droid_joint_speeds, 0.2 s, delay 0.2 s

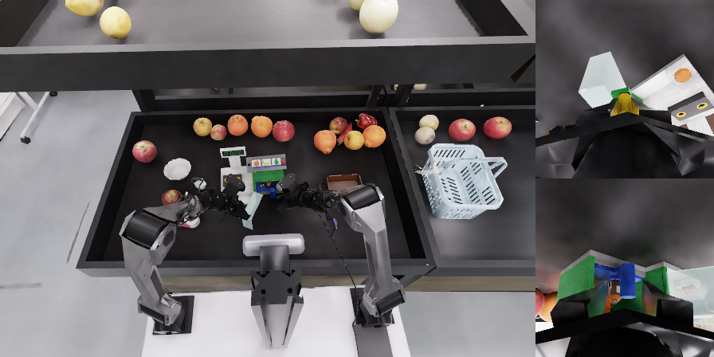R joints 23 127 -58 -44 -27 27, 416 -50 70, 52 53 -67, -70 71 2, 40. L joints -25 107 -53 -30 18 44, 345 101 123, 34 -32 -89, 67 75 -2, 16. Camera -160 -4 1084, 54 0 -84, -3 -100 -2

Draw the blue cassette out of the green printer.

[-0.01, 0.00, 0.00, 0.00, -0.01, -0.01, 0.54, 0.00, 0.00, 0.00, 0.00, 0.00, 0.00, 0.85]
